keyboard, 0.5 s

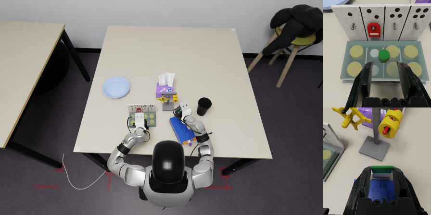R 115 965 514, -30 59 75, 92 -2 38, 31. L -107 1000 466, -3 58 81, 100 1 4, 36. Camera 1077, 1 87 48, 100 -1 0

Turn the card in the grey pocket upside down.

R> a2 r28 s9 k3 q6 j17 x31 L> d18 r28 s13 i12 e11 l1
